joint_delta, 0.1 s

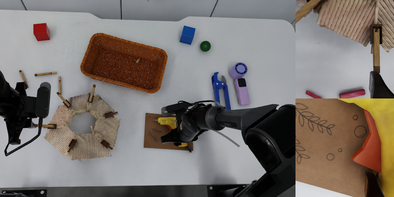R joints 31 106 -36 -5 26 20, 201 -174 21, -2 0 -100, 26 -96 0, 29. L joints -3 78 -48 -9 62 91, 218 271 179, 0 -10 -99, -100 -5 0, 22. Camera 3 7 862, 38 -8 -92, -2 -100 7

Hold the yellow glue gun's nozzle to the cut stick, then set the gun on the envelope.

R499509500495488508471 L500500500500500500501
